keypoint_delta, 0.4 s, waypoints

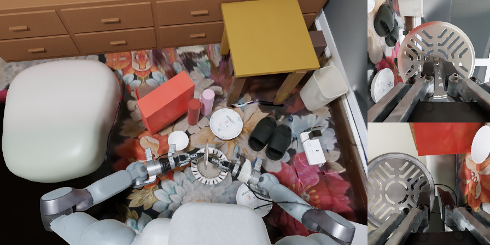R 114 1238 303, -92 2 40, 2 100 0, 13. L 88 1175 305, 96 0 28, 0 -100 0, 10. Camera 1453, 1 93 36, 100 -1 0

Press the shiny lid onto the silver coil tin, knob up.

R530500495500493500500507500 L483500504503518496501498496
